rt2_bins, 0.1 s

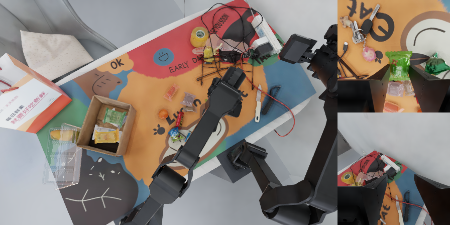R 194 -478 307, 49 -62 -61, -78 -62 0, 49. L 224 -235 61, 6 -17 -98, -66 73 -17, 30. Camera 153 1 751, 19 -11 -98, -50 -87 0

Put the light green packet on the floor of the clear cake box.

0 128 128 128 128 128 128 108 129 128 128 128 128 129 175
